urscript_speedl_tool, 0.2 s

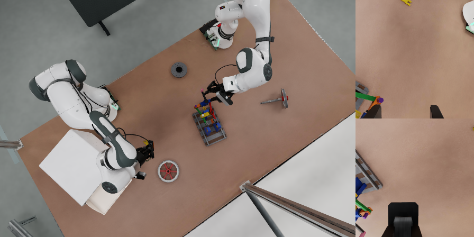R -165 1119 45, 34 81 48, -94 31 14, 18. L 163 1067 322, -58 81 -5, -68 -46 57, 49. Camera 1466, -1 98 18, 100 1 0

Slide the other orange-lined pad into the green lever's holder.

speedl(in_tool([-0.155, -0.116, 0.169, 0.24, -0.53, 0.78]), a=5) # right
rq_move(254) # right
speedl(in_tool([0.000, -0.003, 0.002, 0.00, -0.01, -0.04]), a=5) # left
rq_move(114) # left
